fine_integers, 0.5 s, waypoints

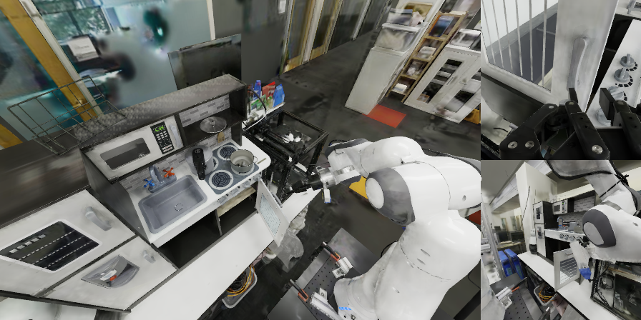R 468 -100 179, 50 75 -43, 3 49 87, 33. Camera 222 411 987, 52 -43 -74, -64 -77 -1
46751,-9971,17913,3940,23157,13511,3303

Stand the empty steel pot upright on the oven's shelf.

46700,-7749,29188,1698,22036,7947,3240
